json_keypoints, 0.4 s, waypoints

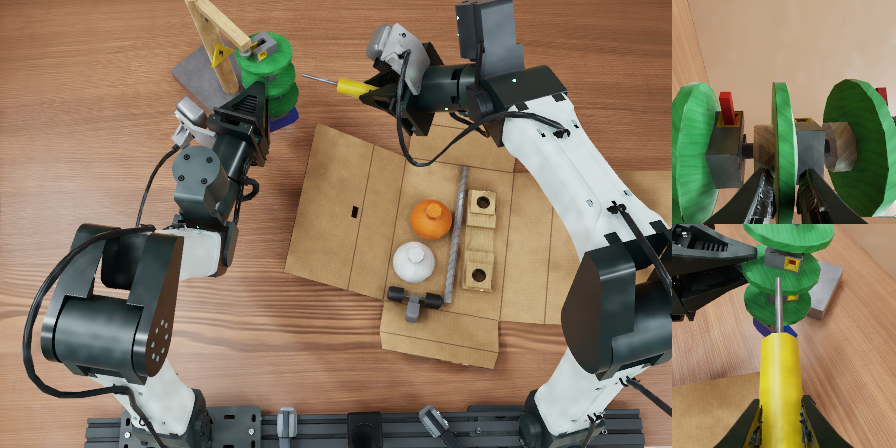R 437 -16 207, 30 81 -51, 94 -34 0, 20. L 461 143 174, 94 -33 -1, 2 2 100, 9. Camera 20 2 890, 32 4 -95, -1 -100 -5
{"right": {"points": [401.6, -113.1, 267.6, 418.3, -9.2, 206.6, 455.8, -22.7, 206.8]}, "left": {"points": [347.2, 182.4, 175.5, 460.9, 143.4, 188.3, 460.2, 142.8, 159.2]}}

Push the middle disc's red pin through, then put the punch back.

{"right": {"points": [418.7, -89.4, 260.7, 443.4, 11.5, 199.7, 462.3, 4.9, 199.7]}, "left": {"points": [336.9, 171.8, 179.3, 455.8, 154.6, 187.8, 455.5, 154.5, 167.8]}}
